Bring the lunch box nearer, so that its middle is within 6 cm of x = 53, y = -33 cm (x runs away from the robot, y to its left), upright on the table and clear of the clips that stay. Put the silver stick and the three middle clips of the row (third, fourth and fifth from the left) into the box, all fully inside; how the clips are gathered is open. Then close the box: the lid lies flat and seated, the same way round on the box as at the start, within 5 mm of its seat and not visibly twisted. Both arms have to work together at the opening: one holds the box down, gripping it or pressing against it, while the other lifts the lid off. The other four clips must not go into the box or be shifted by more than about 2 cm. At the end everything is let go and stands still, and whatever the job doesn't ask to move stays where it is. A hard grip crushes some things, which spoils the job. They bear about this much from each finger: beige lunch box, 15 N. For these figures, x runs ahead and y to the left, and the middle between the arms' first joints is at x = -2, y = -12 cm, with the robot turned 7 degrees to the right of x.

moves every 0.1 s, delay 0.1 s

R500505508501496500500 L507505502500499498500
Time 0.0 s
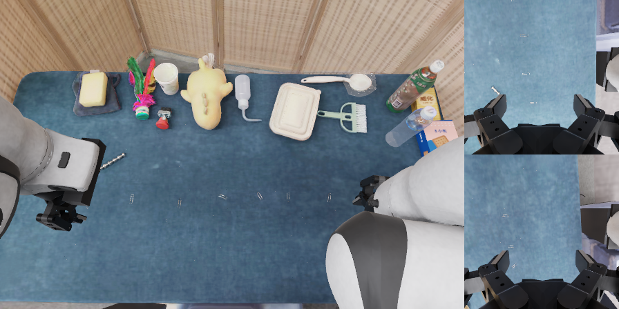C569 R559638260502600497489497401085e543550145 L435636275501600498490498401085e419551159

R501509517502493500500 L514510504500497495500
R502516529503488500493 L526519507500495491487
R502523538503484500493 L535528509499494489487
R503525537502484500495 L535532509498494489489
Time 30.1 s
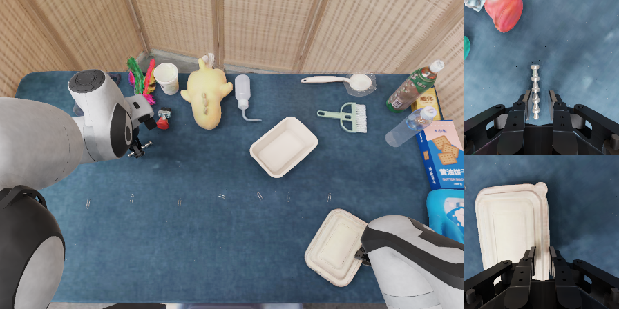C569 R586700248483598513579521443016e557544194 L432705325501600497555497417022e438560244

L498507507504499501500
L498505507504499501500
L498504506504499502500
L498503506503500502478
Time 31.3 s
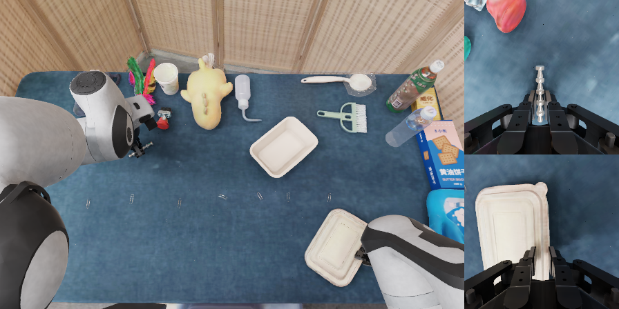C569 R586700248483598513579521443016e557544194 L432706326501600498556498417011e438561246

L499502503
L499494503
L498485503
L500476500502500502490
L501466496
L507464481499500505490
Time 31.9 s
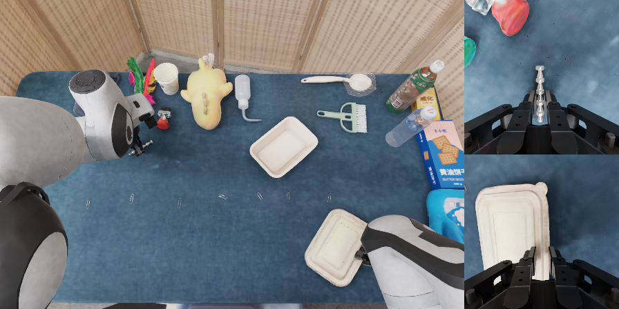C569 R586700248483598513579521443016e557544194 L432703328501600500555499417011e438560244

L513466465496499506490
L516470454495498507490
L519476446495498508490
L518480443495498508490
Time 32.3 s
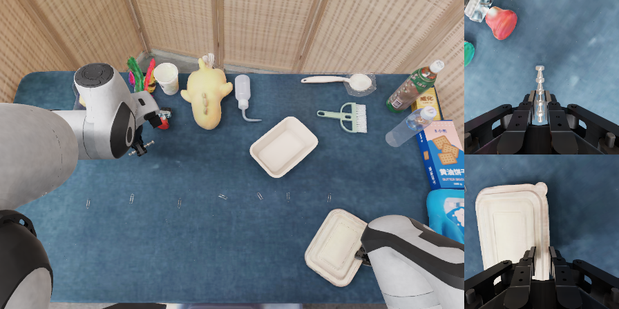C569 R586700248483598513579521443016e557544194 L436697322496600496555499416011e439556238

L518483442495498508490
L512486453497498506490
L511490453497498506490
L511493452497498507490
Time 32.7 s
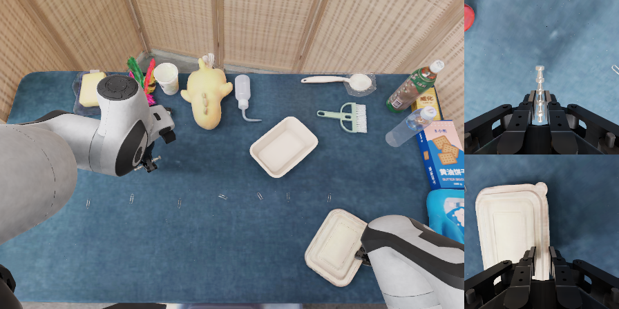C569 R586700248483598513579521443016e557544194 L443694310489599492555499416011e439551230

L513495447496498508490
L511495456497499506490
L511497459498499505490
L509499463499499505490
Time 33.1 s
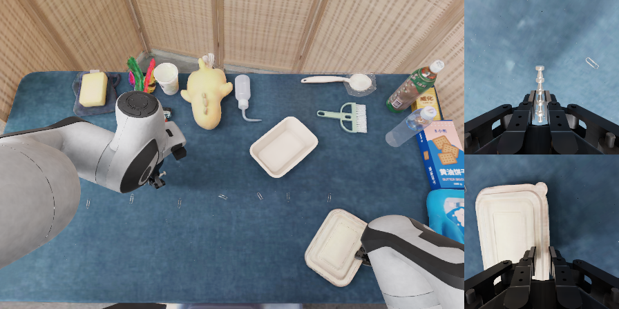C569 R586700248483598513579521443016e557544194 L448694297483598487555499417011e438549225

L507500465499498505490
L507500468499499504490
L506499472499499504490
L504497477499499503490
